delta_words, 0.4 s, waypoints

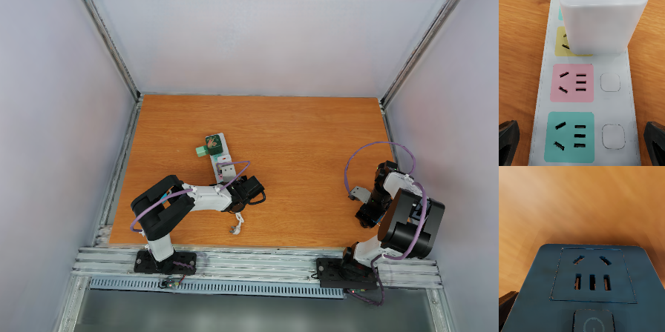R 446 971 305, 12 97 -19, 72 4 70, 81. L -78 957 430, -23 69 69, 96 2 29, 91. Camera 999, 0 88 47, 100 -1 0

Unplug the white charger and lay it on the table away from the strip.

R right 1 up 4 away 1 tipaway 1 cw 1 tipleft 1 open 1 L left 1 down 22 tipright 1 open 1
